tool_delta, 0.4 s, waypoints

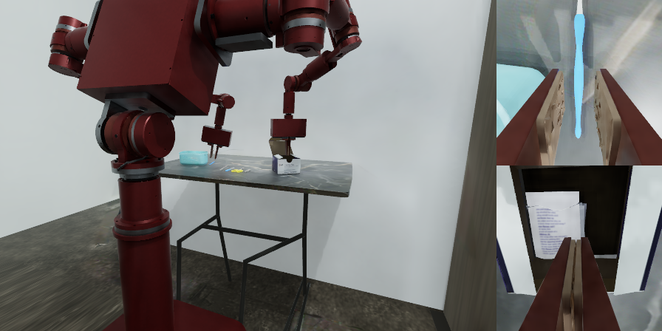R 167 145 1089, 0 100 0, 99 0 14, 0. L -176 191 1304, -19 97 11, 97 21 -10, 15. Camera 232, 0 18 98, 100 0 0

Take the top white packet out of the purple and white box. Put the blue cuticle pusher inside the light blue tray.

R501485559500499507500 L500498528500500499499
